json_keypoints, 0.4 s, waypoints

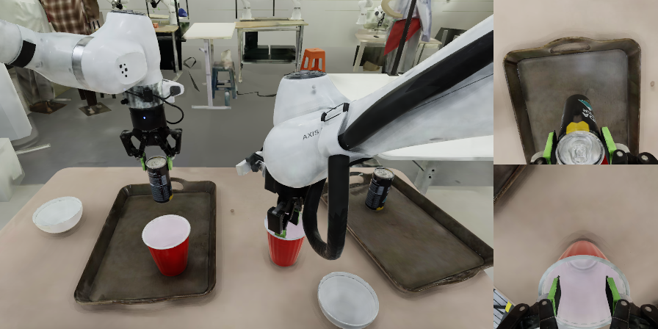R 392 -126 96, 0 0 -100, 82 -57 0, 59. L 535 188 168, 0 0 -100, 9 -100 0, 53. Camera -90 -35 576, 84 0 -54, 0 -100 1
{"right": {"points": [392.2, -125.5, 216.0, 360.1, -102.9, 96.0, 424.6, -148.2, 96.1]}, "left": {"points": [534.3, 187.9, 287.9, 538.1, 152.0, 167.8, 531.4, 224.7, 168.0]}}

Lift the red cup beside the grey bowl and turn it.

{"right": {"points": [392.7, -126.7, 236.0, 360.9, -101.8, 116.2, 426.0, -146.6, 115.8]}, "left": {"points": [535.2, 188.2, 273.0, 538.6, 158.0, 152.9, 532.9, 219.3, 153.1]}}
